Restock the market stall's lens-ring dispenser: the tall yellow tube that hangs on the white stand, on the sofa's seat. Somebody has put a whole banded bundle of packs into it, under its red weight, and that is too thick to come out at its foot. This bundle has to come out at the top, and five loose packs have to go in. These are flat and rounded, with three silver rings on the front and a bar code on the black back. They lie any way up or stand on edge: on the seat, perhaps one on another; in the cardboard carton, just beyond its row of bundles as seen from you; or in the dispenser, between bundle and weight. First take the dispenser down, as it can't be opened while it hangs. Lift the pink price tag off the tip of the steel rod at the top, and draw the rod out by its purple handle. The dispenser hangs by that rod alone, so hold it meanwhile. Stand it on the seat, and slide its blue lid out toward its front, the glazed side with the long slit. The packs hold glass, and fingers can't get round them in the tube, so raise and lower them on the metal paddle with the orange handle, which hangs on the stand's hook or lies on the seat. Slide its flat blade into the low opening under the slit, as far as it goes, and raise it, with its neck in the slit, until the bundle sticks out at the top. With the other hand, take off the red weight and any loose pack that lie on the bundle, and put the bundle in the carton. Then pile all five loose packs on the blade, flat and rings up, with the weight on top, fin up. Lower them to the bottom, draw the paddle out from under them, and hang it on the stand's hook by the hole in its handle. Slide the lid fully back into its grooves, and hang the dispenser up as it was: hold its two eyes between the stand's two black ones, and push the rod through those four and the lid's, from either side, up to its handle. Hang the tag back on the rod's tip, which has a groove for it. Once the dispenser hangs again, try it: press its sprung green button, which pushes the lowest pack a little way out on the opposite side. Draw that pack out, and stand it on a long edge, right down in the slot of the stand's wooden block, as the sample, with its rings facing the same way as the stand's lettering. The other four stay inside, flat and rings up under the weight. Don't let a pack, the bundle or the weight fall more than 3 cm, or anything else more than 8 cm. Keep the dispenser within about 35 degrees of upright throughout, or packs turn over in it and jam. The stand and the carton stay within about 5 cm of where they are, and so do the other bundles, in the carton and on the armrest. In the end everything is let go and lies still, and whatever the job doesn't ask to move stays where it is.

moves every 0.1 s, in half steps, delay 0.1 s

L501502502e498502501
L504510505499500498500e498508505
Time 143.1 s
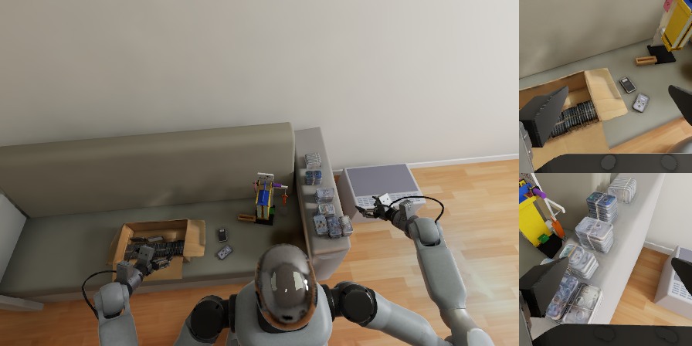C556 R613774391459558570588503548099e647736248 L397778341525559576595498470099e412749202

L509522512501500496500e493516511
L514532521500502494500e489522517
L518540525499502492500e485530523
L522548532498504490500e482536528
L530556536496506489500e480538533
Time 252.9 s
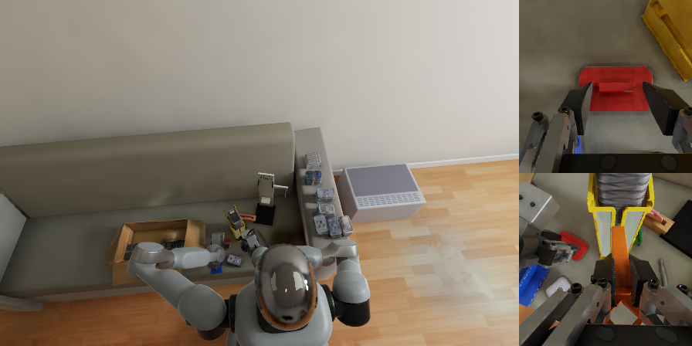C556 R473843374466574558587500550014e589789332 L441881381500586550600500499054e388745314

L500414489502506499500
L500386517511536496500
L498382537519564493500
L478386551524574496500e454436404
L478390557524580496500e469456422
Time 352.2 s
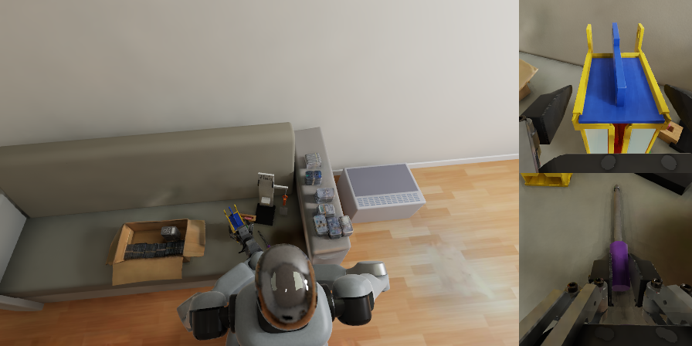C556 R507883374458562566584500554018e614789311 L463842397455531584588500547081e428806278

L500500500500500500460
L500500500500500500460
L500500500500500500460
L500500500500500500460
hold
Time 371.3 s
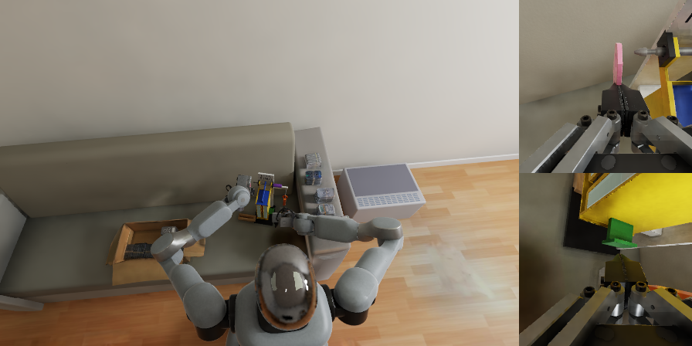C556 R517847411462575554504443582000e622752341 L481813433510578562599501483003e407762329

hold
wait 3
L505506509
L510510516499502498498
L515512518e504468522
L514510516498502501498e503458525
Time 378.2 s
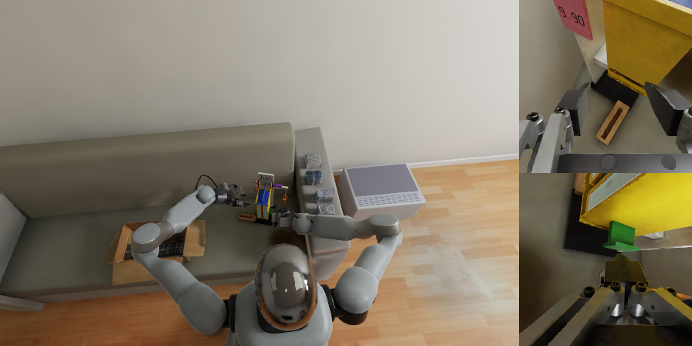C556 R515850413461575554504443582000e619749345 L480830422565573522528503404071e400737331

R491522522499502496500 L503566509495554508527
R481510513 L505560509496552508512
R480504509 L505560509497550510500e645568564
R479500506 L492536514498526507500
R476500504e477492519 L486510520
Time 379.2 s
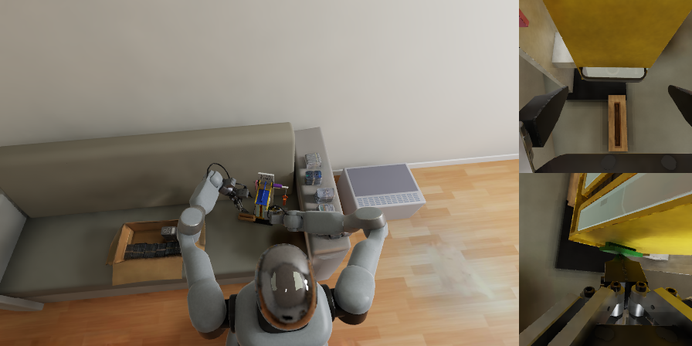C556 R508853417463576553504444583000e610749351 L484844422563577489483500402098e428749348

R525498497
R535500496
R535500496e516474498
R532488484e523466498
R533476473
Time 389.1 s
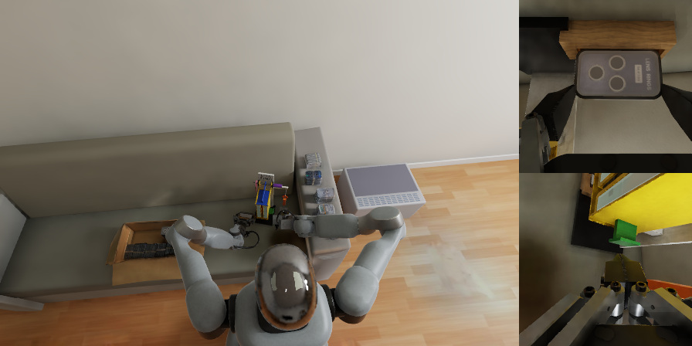C556 R518844407463576554504444582000e621739347 L475871422515561577401502517083e420749344

L499504498
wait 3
L497504499
L495508498
L495512498
L495514498e486524484
L497514499e484528480
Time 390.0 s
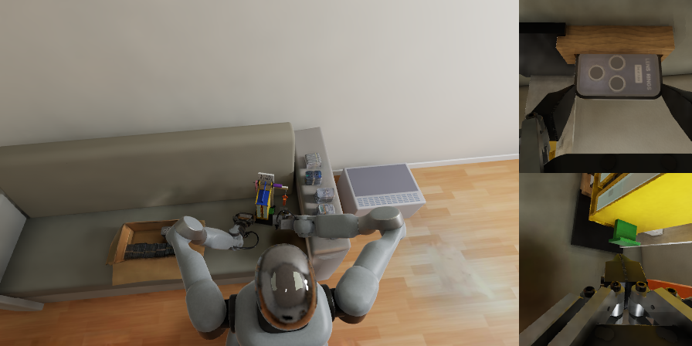C556 R518844407463576554504444582000e621739347 L475873422515561577402502518083e420751344

L494514500
L496510499
L496504499
L497504499
L497504499
L497504497
L497504497
L497504497
L497504497
L497504499
L497504499
L497504497
L497504497
L497504497
L497504497
L497504497
L497504497500502500514
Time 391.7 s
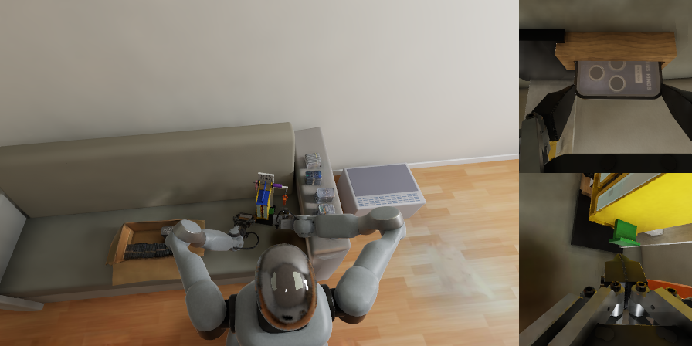C556 R518844407463576554504444582000e621739347 L474875422515561578402502517083e419754342

L497504497500502500511
L497502497500500500509
L498494505
L500494506
L499494504
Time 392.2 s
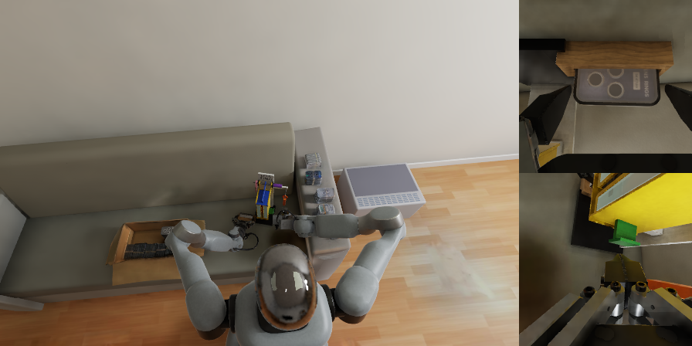C556 R518844407463576554504444582000e621739347 L474876421515562577402502518093e419754341

L499496504
L501496502
hold
R510482488
R518462474
R523456470500500500540
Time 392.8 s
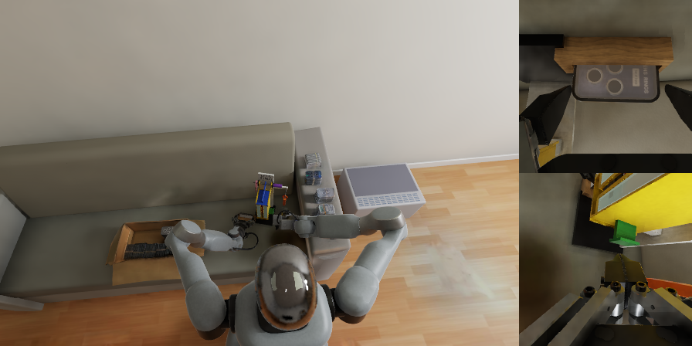C556 R520841405463576554504443582000e623737346 L474875422515561578402502518093e418754341

R519460470500500500540
R519464472500500500540e518456491 L497488486e475502484
R518464472500500500540e516452492 L494476470e462494478
R511478483500498500540 L486470450497500499505
R506494494500500500540 L485460442497502499505
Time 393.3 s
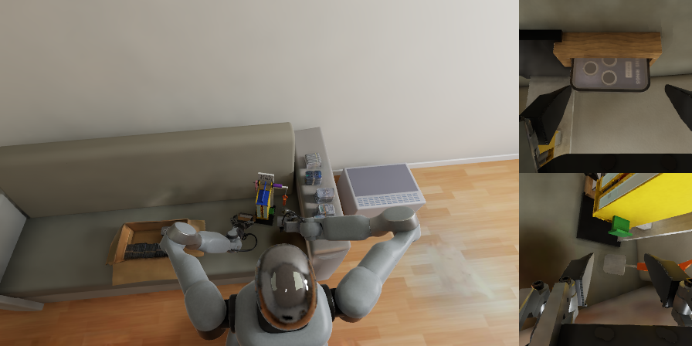C556 R524832398463576554504444582068e628729343 L472871417515561578402502518095e411751337

R504500499500500500530 L466442448
R503500501500500500517e490476512 L459436453e427454452
R503500501500500500507e485470516 L456428461e426454442
L457426463
L481454477
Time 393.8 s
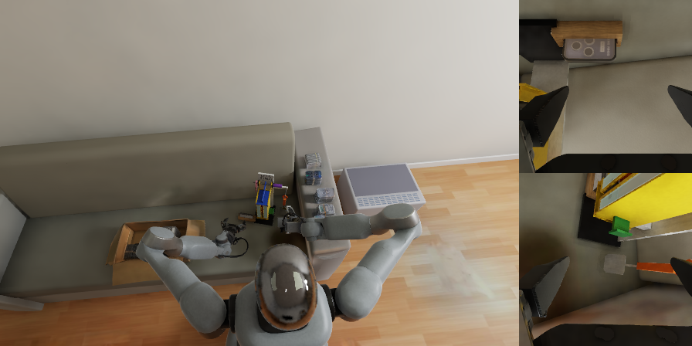C556 R524832398462576554503443582098e627726344 L460853407515561578402502518098e397741328

L500492487
L505506492
L501506496
L501506496
L502506495
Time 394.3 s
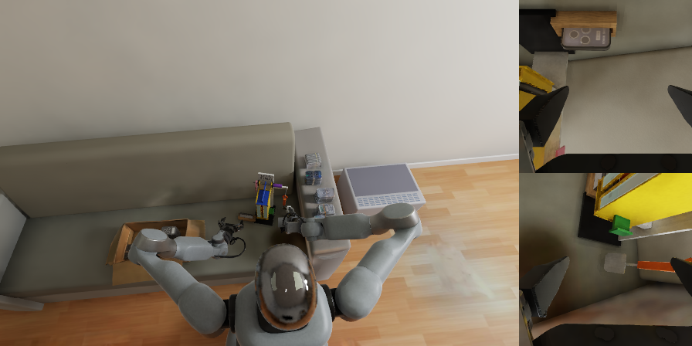C556 R524832398463576554504444582098e627725344 L459851406516561578402502518098e394737325

L501504497
hold
hold
hold
hold
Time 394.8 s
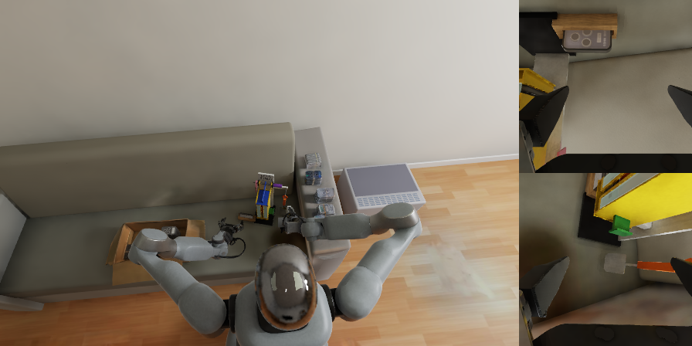C556 R524832398463576554504444582098e627725344 L459852406516561577402502518098e394737325

hold
hold
hold
hold
hold
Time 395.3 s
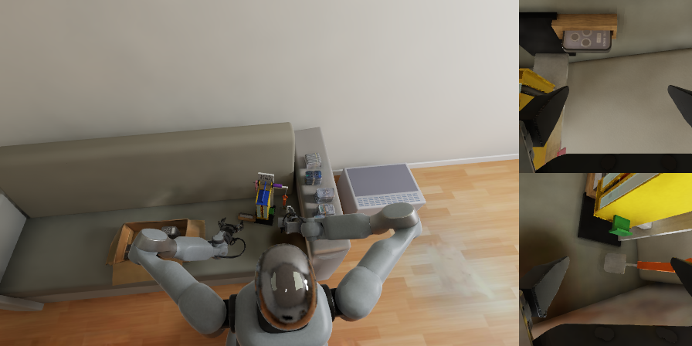C556 R524832398463576554504444582098e627725344 L459852406516561577402502518098e394737325

hold
hold
hold
hold
hold
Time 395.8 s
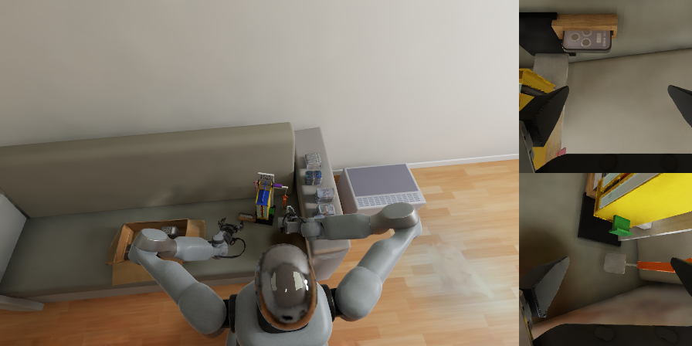C556 R524832398463576554504444582098e627725344 L459852406516561577402502518098e394737325

done
